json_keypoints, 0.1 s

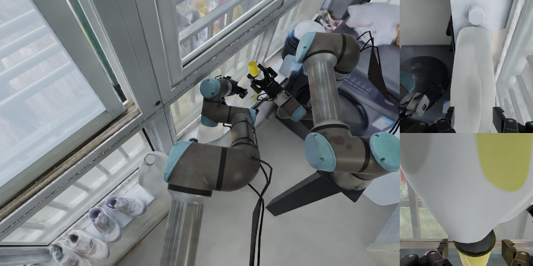R 576 -504 311, 96 5 27, -4 100 -4, 75. L 571 -414 262, -1 -74 -67, 100 -1 0, 56. Camera 206 220 1220, 31 -30 -90, -70 -72 0
{"right": {"points": [460.8, -509.4, 277.6, 577.8, -551.6, 312.2, 574.3, -456.4, 308.9]}, "left": {"points": [572.2, -324.6, 342.6, 608.8, -414.1, 262.0, 533.1, -413.3, 262.4]}}

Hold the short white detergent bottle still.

{"right": {"points": [457.9, -509.6, 288.8, 577.0, -551.4, 315.5, 573.2, -456.8, 312.3]}, "left": {"points": [571.0, -326.6, 338.7, 608.1, -415.7, 258.1, 532.9, -415.6, 258.5]}}
